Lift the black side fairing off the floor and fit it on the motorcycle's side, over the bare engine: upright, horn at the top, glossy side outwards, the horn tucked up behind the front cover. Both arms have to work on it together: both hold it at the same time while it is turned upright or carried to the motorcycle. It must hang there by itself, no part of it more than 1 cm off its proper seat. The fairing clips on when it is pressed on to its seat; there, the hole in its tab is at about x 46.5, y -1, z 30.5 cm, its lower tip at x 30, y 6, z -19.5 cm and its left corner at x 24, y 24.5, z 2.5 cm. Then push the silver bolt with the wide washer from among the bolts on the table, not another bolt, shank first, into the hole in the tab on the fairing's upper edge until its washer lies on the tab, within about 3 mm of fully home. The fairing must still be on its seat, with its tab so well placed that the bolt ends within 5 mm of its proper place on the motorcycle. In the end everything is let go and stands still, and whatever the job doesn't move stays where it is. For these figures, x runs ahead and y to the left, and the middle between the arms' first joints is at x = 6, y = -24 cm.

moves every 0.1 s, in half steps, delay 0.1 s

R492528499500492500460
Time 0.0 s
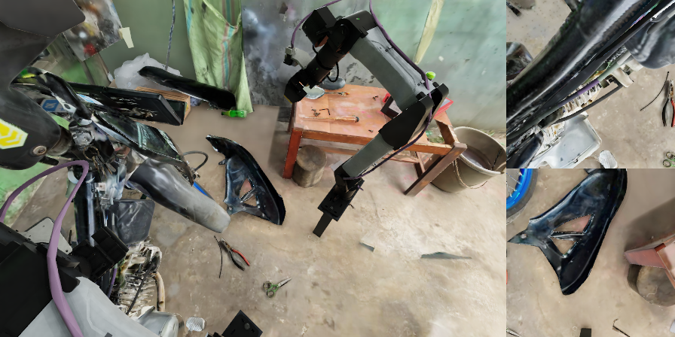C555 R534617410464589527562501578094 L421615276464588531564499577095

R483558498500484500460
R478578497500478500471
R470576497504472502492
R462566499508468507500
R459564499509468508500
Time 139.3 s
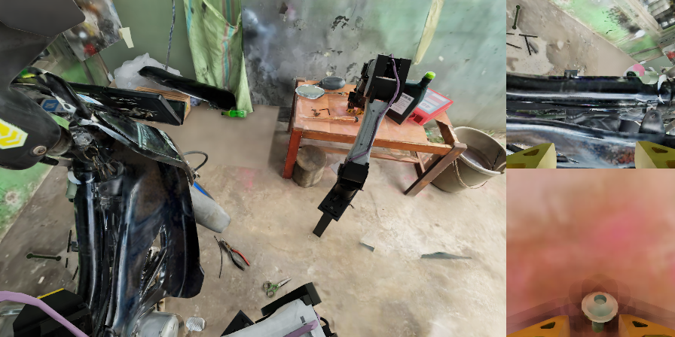C555 R618688466503599514596501471017 L430591256429545553503426567039

R501500502500500500491
R501500504
R501500504
R501500504
R501500504
R501500504
R501500504
R501500504
R501500504
R502500506
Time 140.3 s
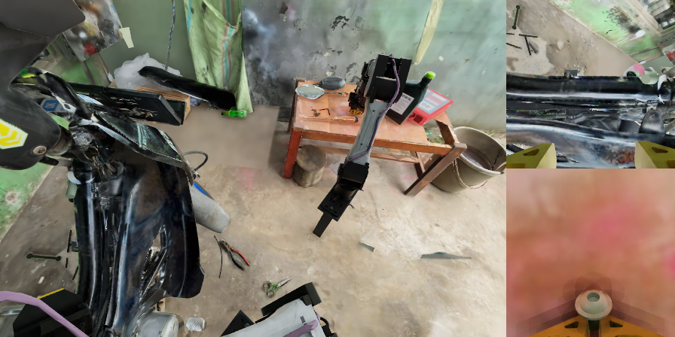C555 R618688465503599512596500471004 L430591256429545553503426567039

R503500508
R502500509
R502500509
R503500510
R502500509
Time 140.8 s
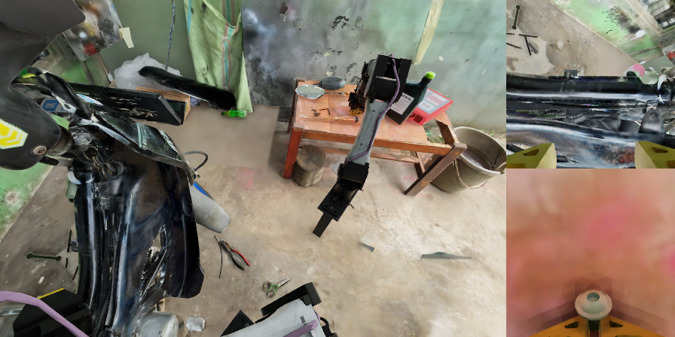C555 R618688465503599512596500471004 L430591256429545553503426567039

R503500508
R502500506
R502500506
R501500504
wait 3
R501488502
R500476500
R497444490
R493416475
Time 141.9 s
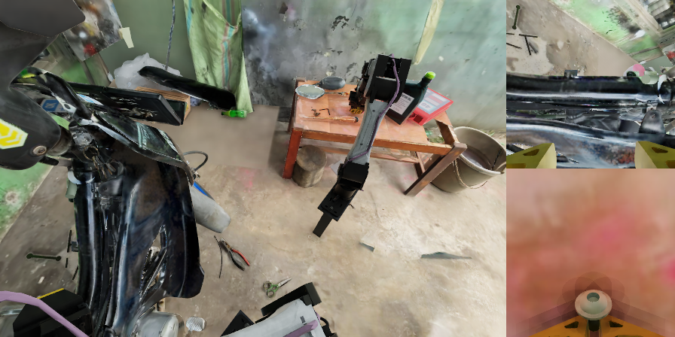C555 R619687467504599514596501471004 L430591256429545553503426567039

R494424472
R494432479
R497446490
R497462490
R497466490
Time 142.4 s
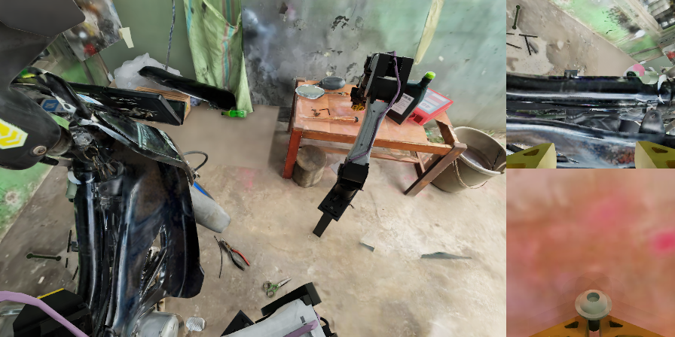C555 R618682465503599512596501471004 L430591256429545553503426567039

R497466492
R498468494
R499478496
R500492497
R499504498
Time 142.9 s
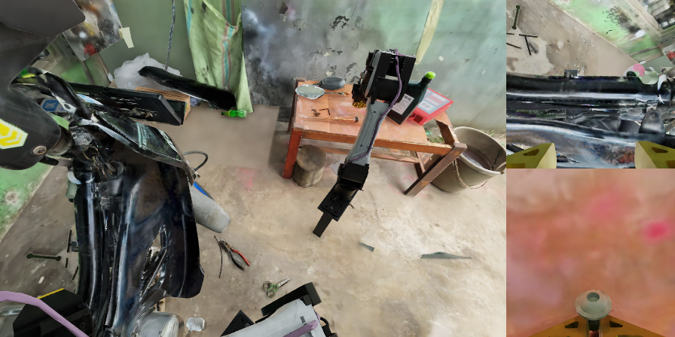C555 R618677464504599514596501471004 L430591256429545553503426567039

R499506498
R500506500
R500506500
R500506500
R500506500
R500506500
R500506500
R500506500
R500506500
R500506500
R500506500
R500506500
R500506500
R499506498
R500506497
R480486490504494499497
R458466481508488497497
R441442475512484496497
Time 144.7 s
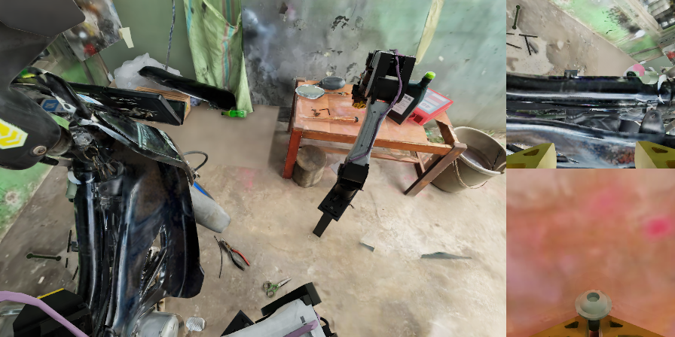C555 R616679461503599511596501472004 L430591256429545553503426567039

R446426491518486494497
R445412497524484492497
R444420490522484493497
R437426480520480493497
R450438488516484495497
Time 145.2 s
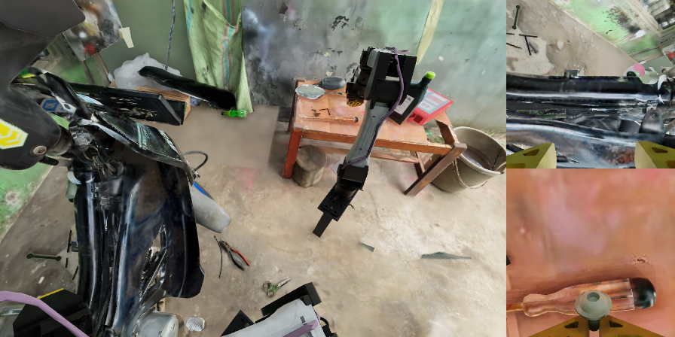C555 R606669457504598519598500481004 L430591256429545553503426567039

R452436489518484494497
R447436483520484493497
R438434474520480493497
R431426472524478492497
R434424472526478491497
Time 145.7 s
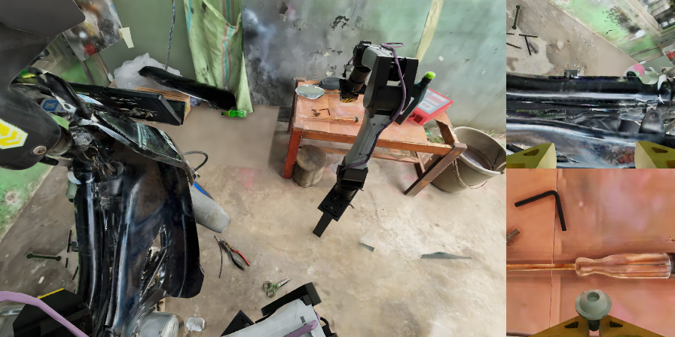C555 R595659453503596527600499493004 L430591256429545553503426567039

R442436474521480491497
R441442472522478493497
R442446466522476493497
R453456468520478493497
R449450469522474493497
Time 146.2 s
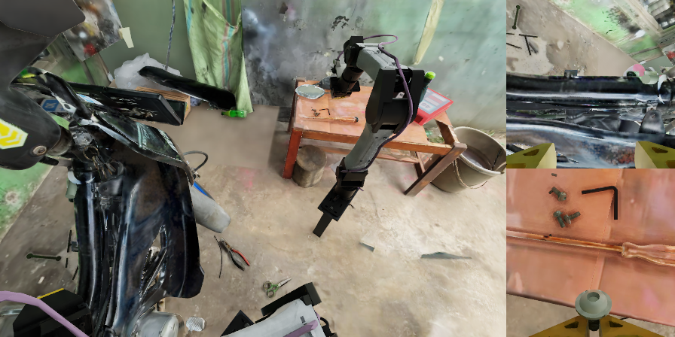C555 R582650446499593537600497509004 L430591256429545553503426567039

R445452467524472495497
R451460472521476494497
R448456472522472496497
R444456470525470496497
R452464474520474497497
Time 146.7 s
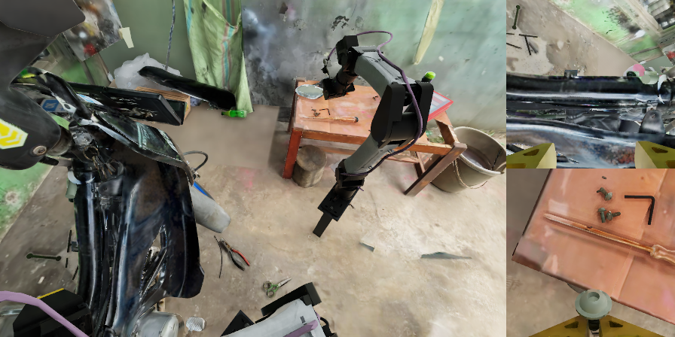C555 R571644439494589545596494526004 L430591256429545553503426567039

R447460470523472497497
R443458468524470499497
R452466474520474497497
R450462470523472497497
R446462468524470499497
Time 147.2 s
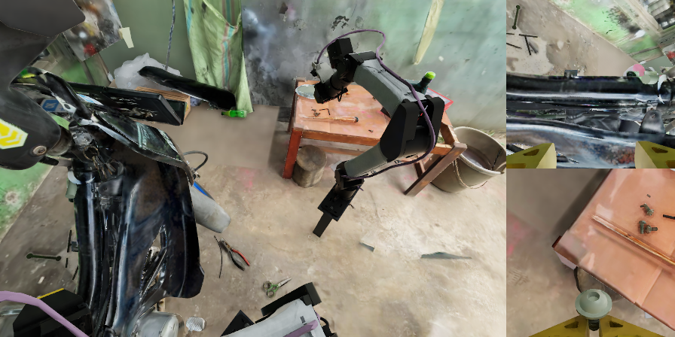C555 R560640431485585550589490544004 L430591256429545553503426567039

R454468472520476500497
R451464469523474500497
R447462467526472501497
R457468473523478500497
R454464470526476501497
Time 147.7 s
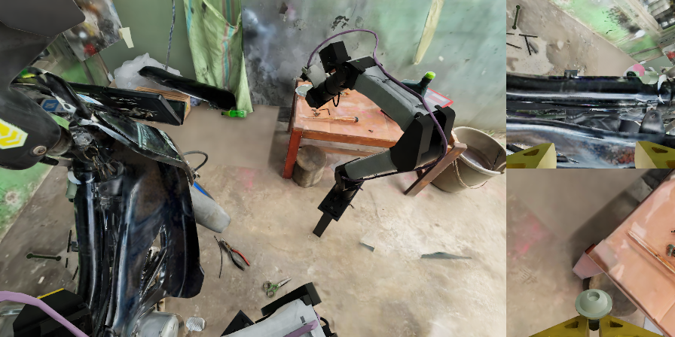C555 R549636423475581553578485561004 L430591256429545553503426567039

R451462469526474501497
R459468476523478500497
R458464471524476502497 L501502512503504498489
R455464467527474502497 L503504520508508494489
R462468473522478503497 L502504519508506494493
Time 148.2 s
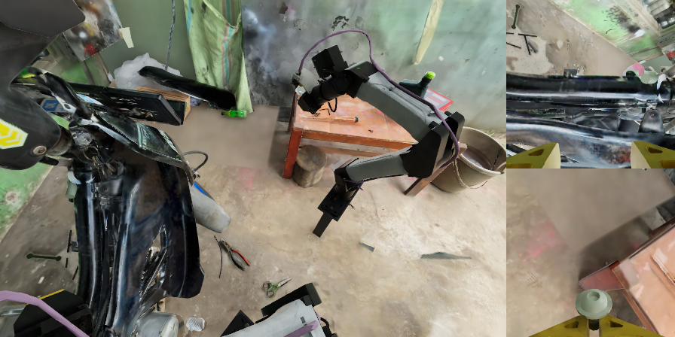C555 R540633415466577554565478573004 L431591257429545555504425566032

R459464469524476505497 L501508524511508492500
R456462465526474505497 L503508533516510491500
R443460448529466505497 L507510545519514485500
R441458442529464508497 L510508550521514484500
R448456444528466511497 L513506553522516483500
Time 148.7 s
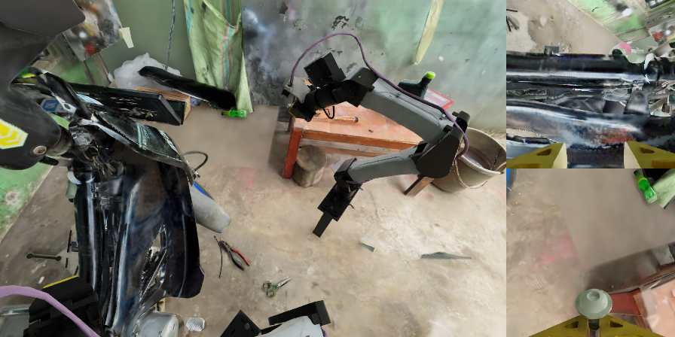C555 R530630404453572551546470584004 L432593264438545564504420560028

R450458445528466511497 L517508555523516480500
R455458444527466512497 L521510557523516477500
R455458441525464513497 L526510561525518476500
R457458440527464515497 L532510561524518472500
R457458437527464515497 L534508562524518472500
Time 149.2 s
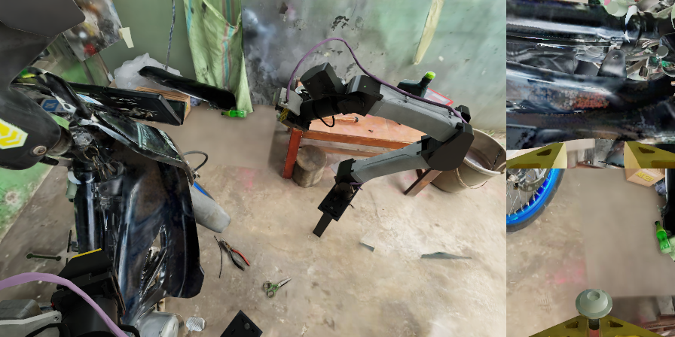C555 R520627390439566543521461590004 L437596276455544578501413549028

R459458433525464516497 L538506564521520469500
R459456433523464517497 L542508561522520466500
R459456433523466517497 L546508558519520465500
R460456430522466519497 L551510557518520464500
R470460455518478517497 L537502539513514475500
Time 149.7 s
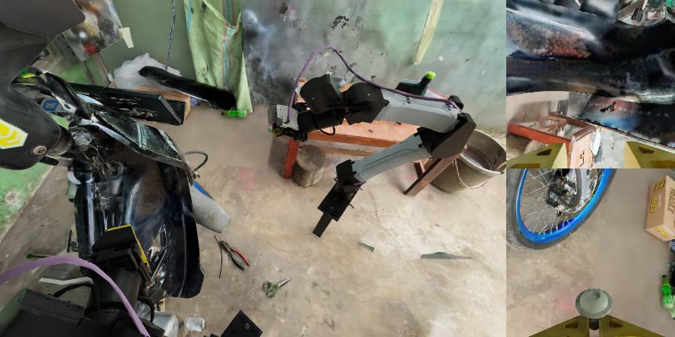C555 R513624373426560530495451587004 L447600288478541588490409540028

R468464454515478516497 L538502537512514473500
R463464448515476516497 L542502536511516472500
R466464453512480516497 L540504533509514476500
R463460448513478518497 L546506530506516475500
R459456443512478519497 L547506529506516475500
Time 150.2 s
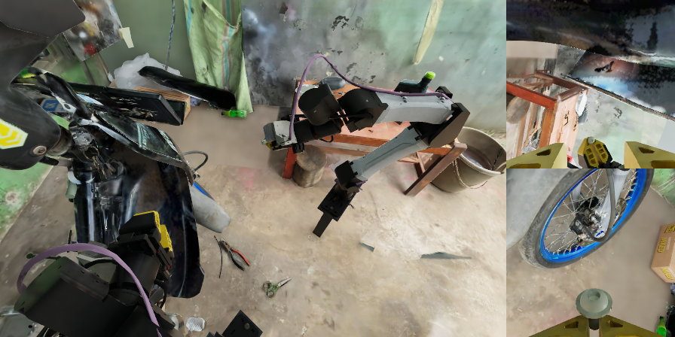C555 R508623361421558519478444580004 L456602296496539592479410537028

R463452448510478520497 L542506526505514476500
R458448441511480522497 L543506523505512476500
R457440437511480524497 L544504522503512475500
R456436435509482526497 L543504520503514478500
R453438435508484524497 L542504519503512478500
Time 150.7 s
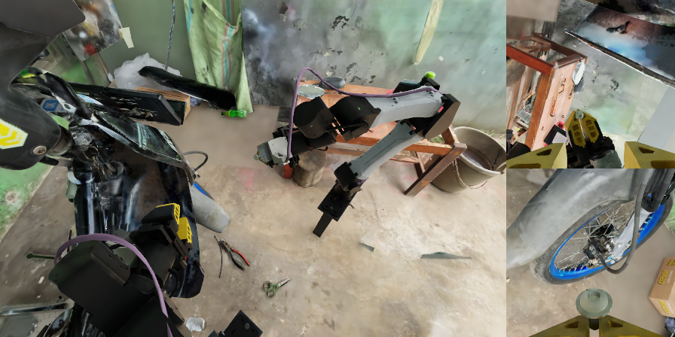C555 R502624349418557509464438569004 L465604300512538592470413539028

R452436434508486524497 L542504516501512479500
R451436429508486524497 L544506515500512477500
R451438426508484524497 L540504513499512478500
R451438426508486524497 L536504511500510480500
R453438428507486525497 L534504509498510481500
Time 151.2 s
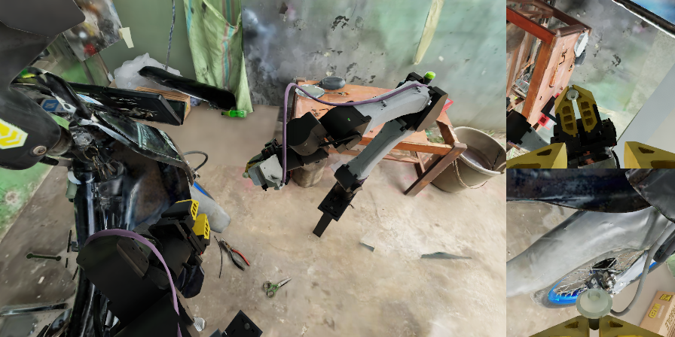C555 R494622334416555501456431557004 L473606303524536590464417543028

R462440446503490523497 L526504508499508486500
R469442456500494523497 L522502506500506487500
R470442460499494521497 L518500504500506490500
R472442456499494521497 L518502504501506492500
R473446461497496520497 L515500503501506492500
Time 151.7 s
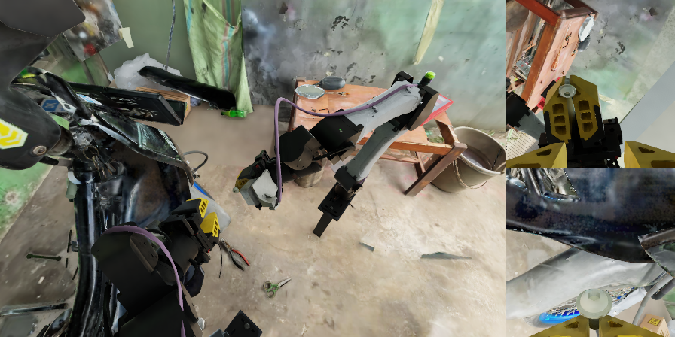C555 R489620323415552496452427549004 L478607304531535588460420546028

R479448469497496520497 L514500502501504494500
R481448475496498518497 L511500502501504494500
R483448478496500518497 L511500502501504494500
R482448476495500516497 L510500503501502494500
R483452478495500516497 L511500502501504494500
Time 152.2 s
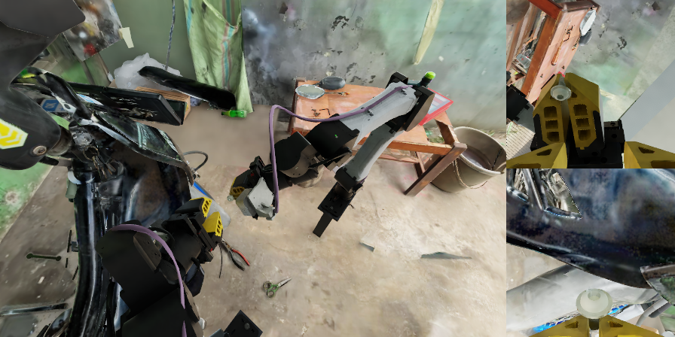C555 R486620318415552494451425544004 L479607305533535588459422546028

R483452478495500516497 L511500502501504494500
R487454482493500518497 L508502501
R488452487492500516497 L507502500
R490452493492502516497 L506500501
R490454493492502516497 L506500501
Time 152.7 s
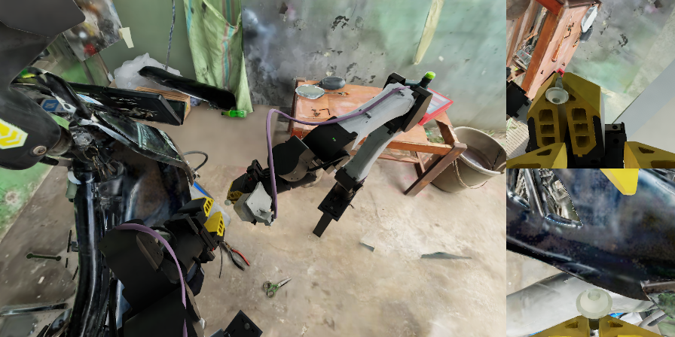C555 R485619316414551493451424542004 L480607305535534587458422547028

R491454492491502514497 L506498501
R491454494491502514497 L504500499
R492460493491504514497
R495472496494502509497
R499486498496502505497
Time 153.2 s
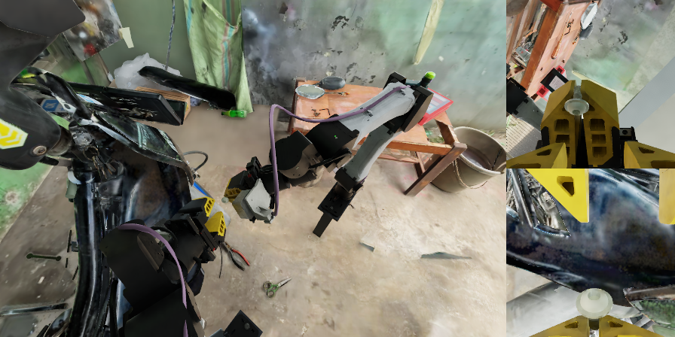C555 R484615315412546492455422544004 L481607305536533587458423547028

R501492502
hold
hold
hold
hold
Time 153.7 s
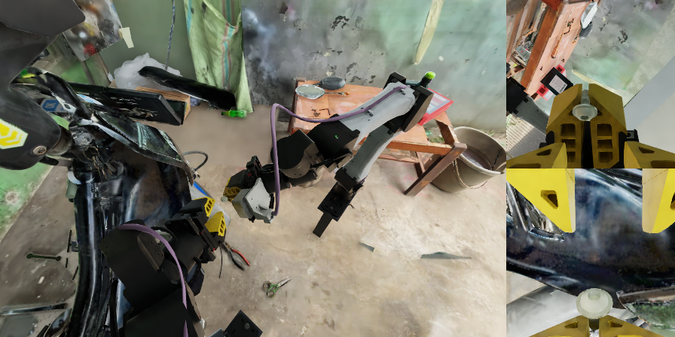C555 R483614315411545492457422545004 L481607305536533587458423547028

R503500500500500500507 L506510511
L511516517
L511520522
L501510517500494503500
L495504519501492504500
L493500520502492503500
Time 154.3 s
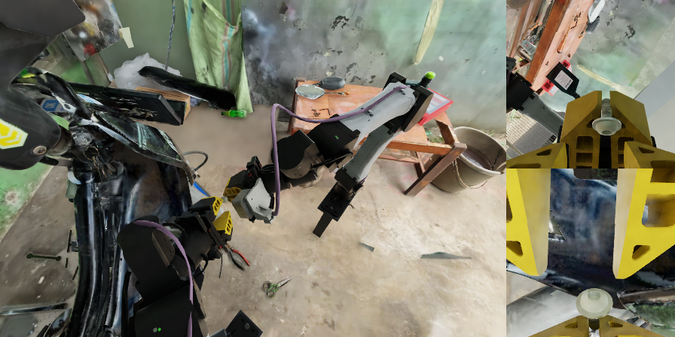C555 R483614315411545492457422545005 L484611307539534586458424549028

L494504522501492504500
L496504521500492503500
L496502521500492503500
L494506522501492502500
L492506519500492503500
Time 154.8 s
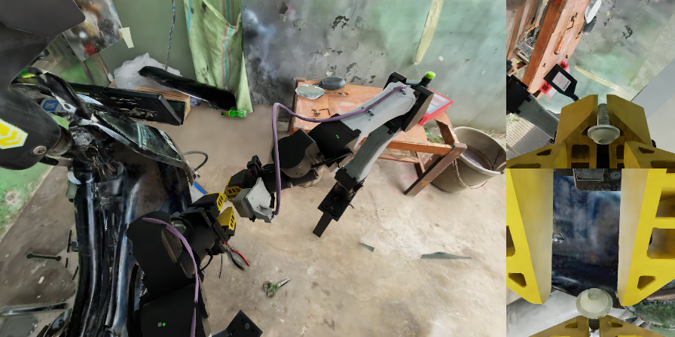C555 R483613315411544492457422545005 L486610309538533586459423548028

R500504500 L490504513500494503500
R500504500 L490500510500494503500
L490498507
R500504500 L492498506
L492498506
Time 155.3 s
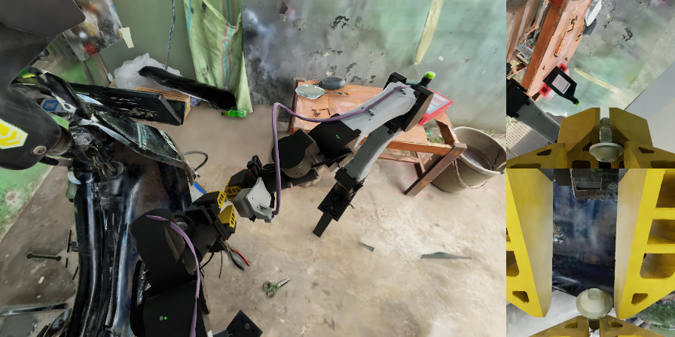C555 R483613315411544492457422545005 L486612311538533586458423548028

L494496505
L495496504
L498496501
R500504500 L500494500
L502492499
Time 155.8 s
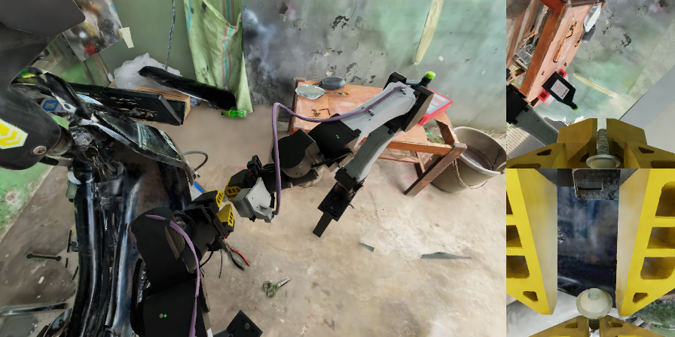C555 R483613315411544492457422545005 L484612312535534587458423548028

L500494500
L500494500
L502494499
hold
hold
hold
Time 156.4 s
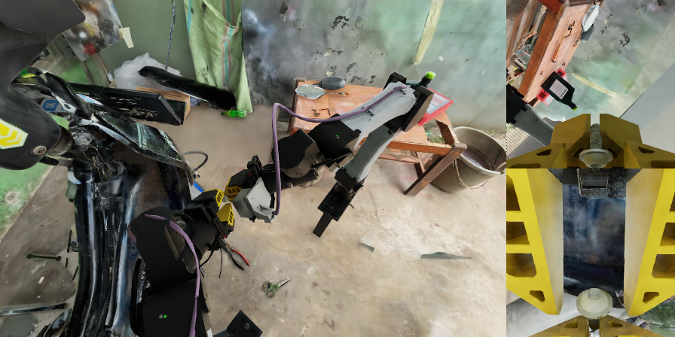C555 R483614315411545492457422545005 L484611312535534587458422547028

hold
hold
L500502500500500500481
L500502500500500500481
L500502500500500500489
L500502500500500500494
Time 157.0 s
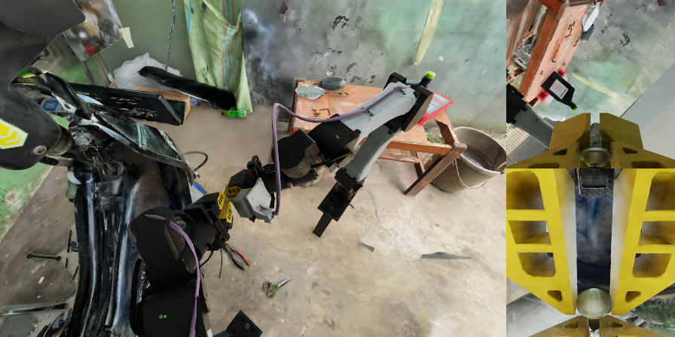C555 R483614315411545492457422545005 L484611312535534587458423547015

L500502500500500500494
L500502500500500500494
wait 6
R500500500499500498522
R500500500499500498522
R500502500499500498514
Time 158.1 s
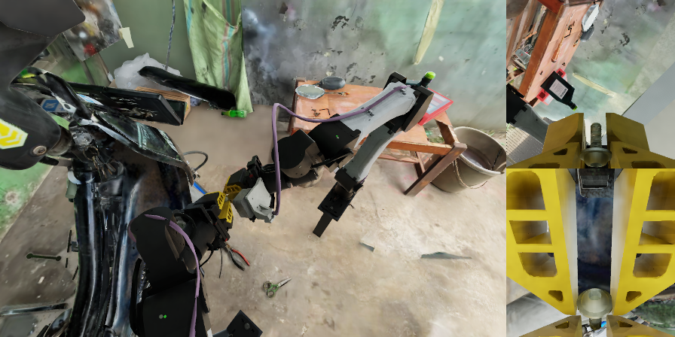C555 R483614315411545492457422545019 L484611312535534587458422547015

hold
L500504500
L500504500
L500500493
L502494486
L489486466499494498490
L479476446499488498490
L453472445499478498504
L439472453498476501500
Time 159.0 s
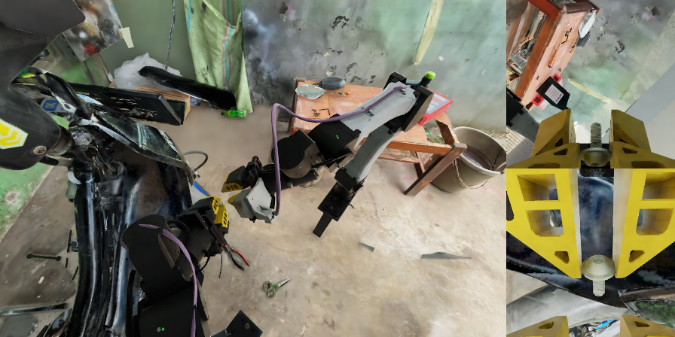C555 R484614315411545492456422545026 L481610308530534589454423544015

L449482469498484501500
L446494478496486501490
L442496484494488499490
L442492486497486500504
L436486488500484503500
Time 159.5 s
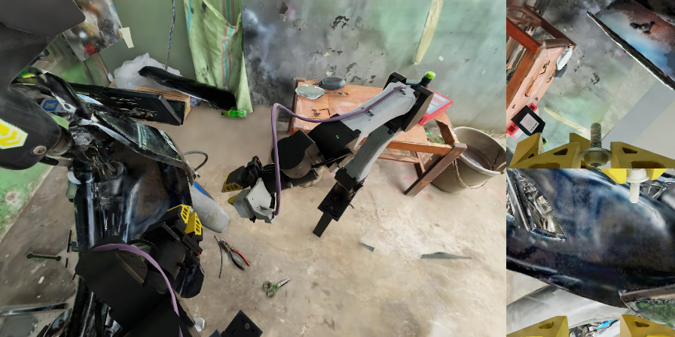C555 R484614315411545492456422545026 L466608303512535593446424536015

L434486490500484503500
L446482491502486503490
L440482493501484504490
L435482494501484504504
L435478494503484508500
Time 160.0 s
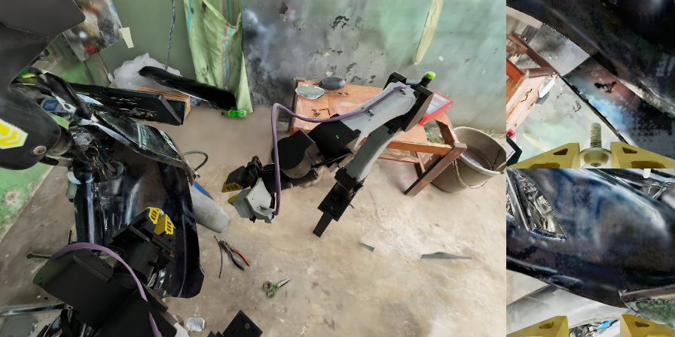C555 R484614315411545492456422545026 L451609302500538593439426530015

L429476499503482508500
L424478503503482508490
L430474503503482508490
L424476510502476509504
L432476514500476507500
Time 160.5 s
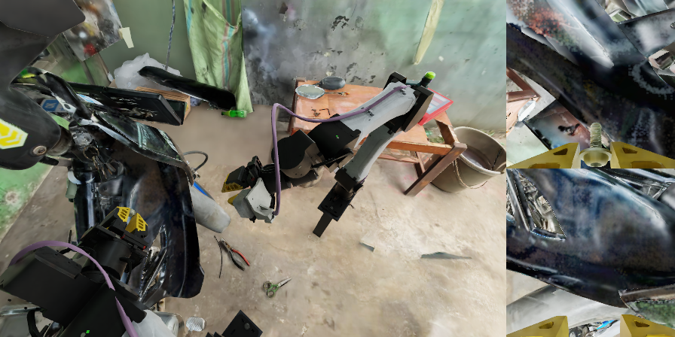C555 R484614315411545492456422545026 L437608302489538592436427523015

L434476515500474507500
L450476510502482506490
L467478515502486506490
L477480523502492506504
L482480526502494506500
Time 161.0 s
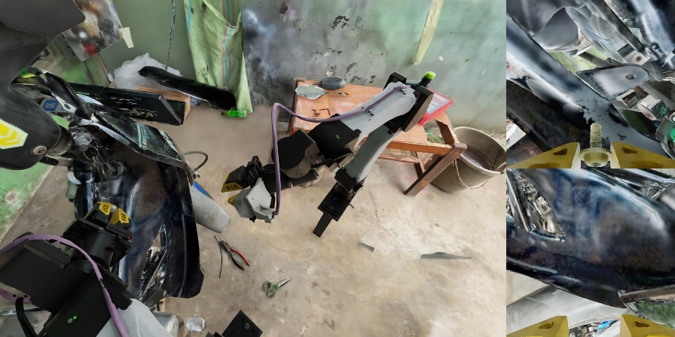C555 R484614315411545492456422545026 L428608305478539589435426517015

L483480523504494505500
L482480519504494505490
L482478516502494506490
L483480518502494506504
L485480517502494506500
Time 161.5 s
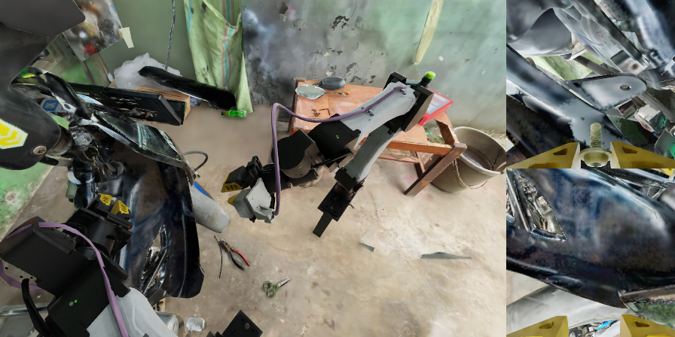C555 R484614315411545492456422545026 L426609309477539589434426516015

L487480512504496505500
L488480507504496505490
L490480503504496505490
L494478502502498506504
L496480501
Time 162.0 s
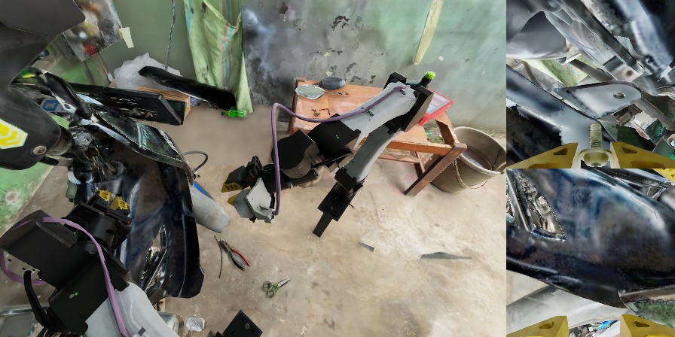C555 R484614315411545492456422545026 L424609311476539589434426515015

L496480501
L497484500502498503490
L498494501
L498500501500500500504
hold
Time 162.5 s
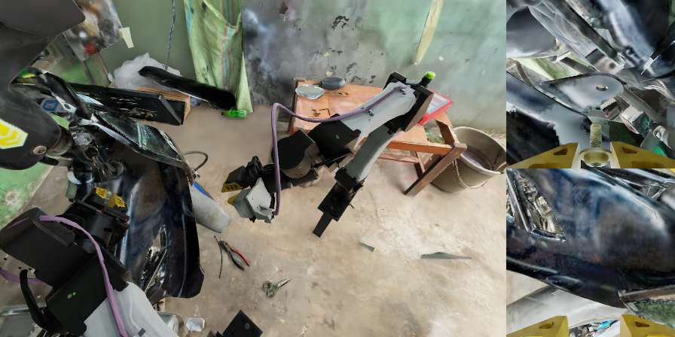C555 R484614315411545492456422545026 L424606311474538589436424513015

hold
L500500500500500500490
hold
L500498500500500500504
L497500502500498500500
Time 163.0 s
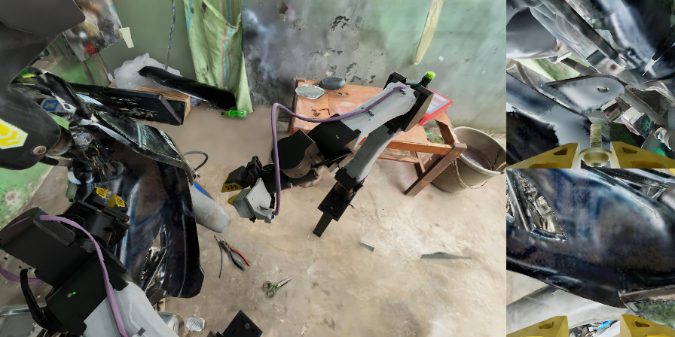C555 R484614315411545492456422545026 L424607312474538589436425514015

L494502505500494500500
L492506509502492499490
L488508511502490499490
L486512511502488499504
L484518509500488497500
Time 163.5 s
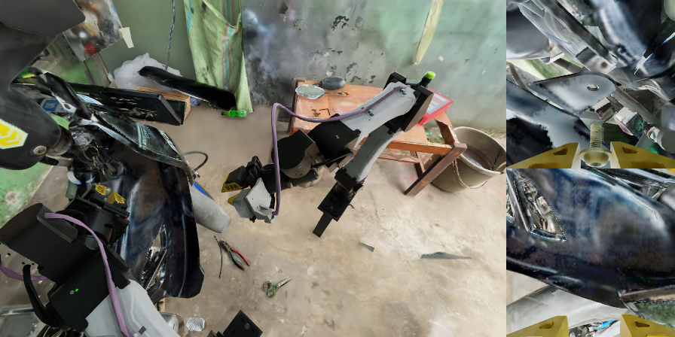C555 R484614315411545492456422545026 L423605313472536589436424511015

L485522507500488497500
L486524505499490496490
L491522502498492497490
L494520502498496497504
L497520500
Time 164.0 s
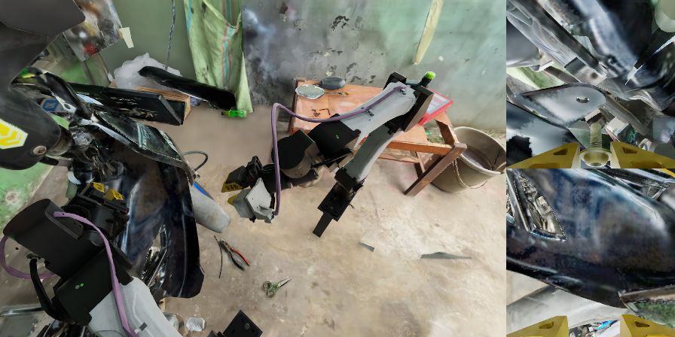C555 R484614315411545492456422545026 L421606314467535588436423507015

L497520500
L497520500498498497490
L498520501
L500518500498498497504
L500510500
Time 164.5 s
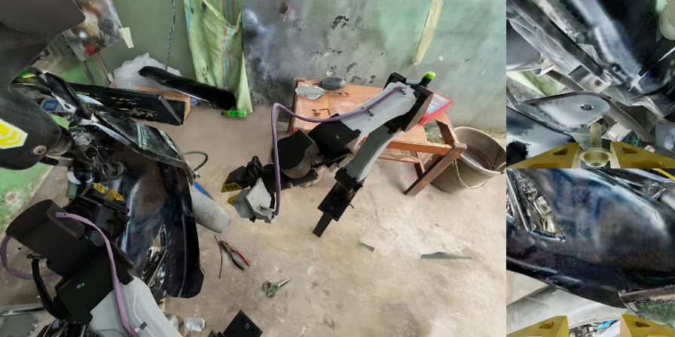C555 R484614315411545492456422545026 L421607314466536587436424507015

L500504500
L500500500500500500490
hold
L500502500500500500504
L500504503
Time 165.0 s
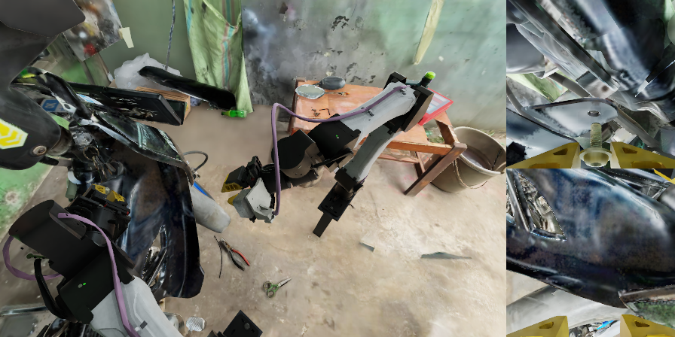C555 R484614315411545492456422545026 L421608314466536587435424507015

L500504503
L500504503500500500490
L497502502
L497502502500500500504
L495502504
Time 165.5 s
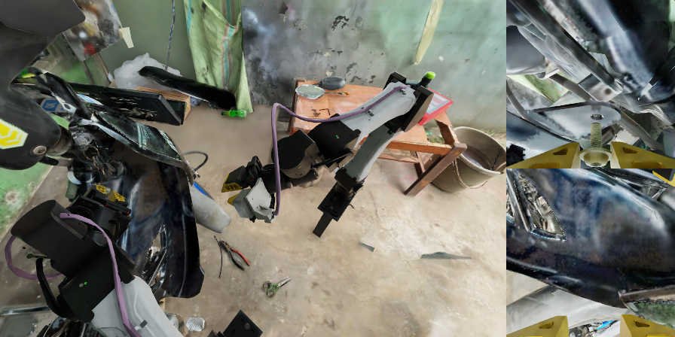C555 R484614315411545492456422545026 L421609315466537587435424507015

L495502504
L495502504500500500490
L497502502
L497502502500500500504
L497502502
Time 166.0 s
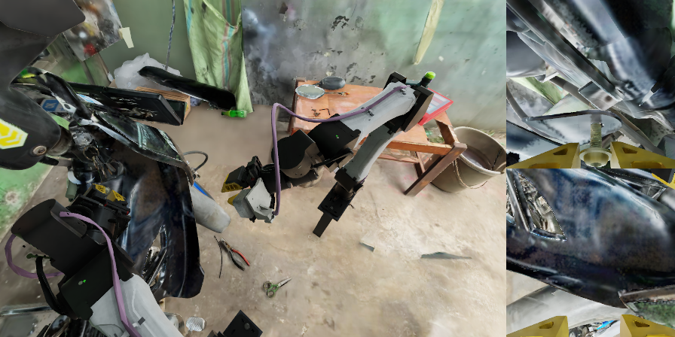C555 R484614315411545492456422545026 L420609315466537587435424507015

L497502502
L497504502500500500490
L497502502
L497502502500500500504
hold
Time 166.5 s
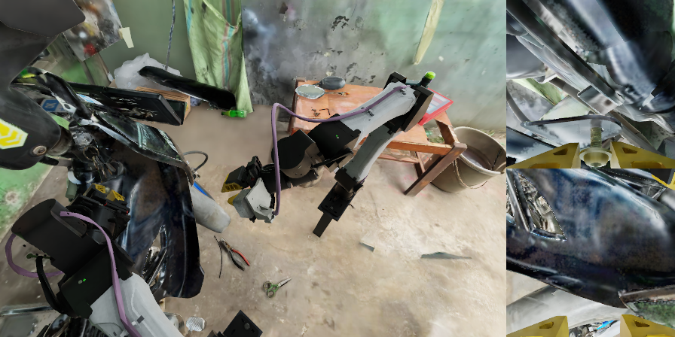C555 R484614315411545492456422545026 L419610316466537587435424507015

hold
L500500500500500500490
L500498500
L500498500500500500504
hold
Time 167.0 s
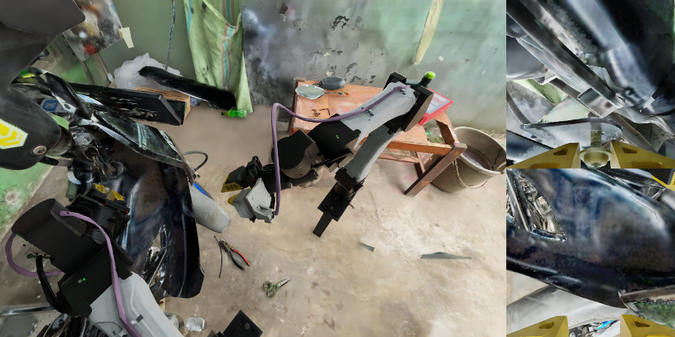C555 R484614315411545492456422545026 L419610316466537587435424507015

L498500501
L497500502500500500490
L497500502
L497498502500500500504
L497496502
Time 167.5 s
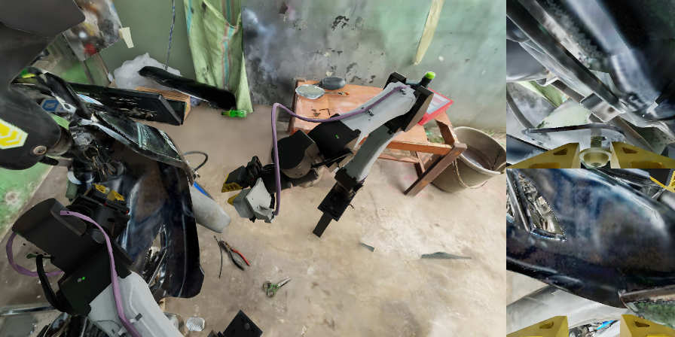C555 R484614315411545492456422545026 L419611316466537586435425507015

L497496502
L497496502501500502490
L497496502
L497496502501500502504
L498496501
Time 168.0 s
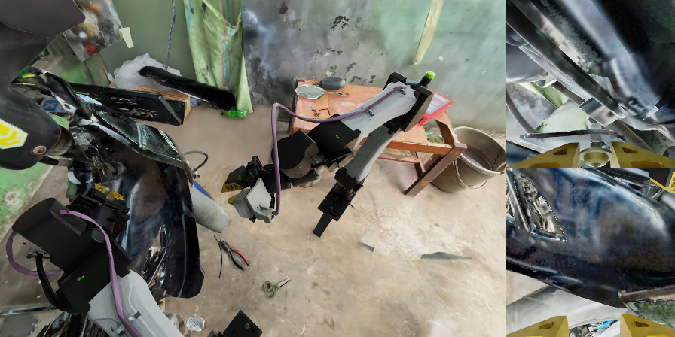C555 R484614315411545492456422545026 L418611316466537587435425507015

hold
L500496500501500502490
hold
L500496500501500502504
L500498500
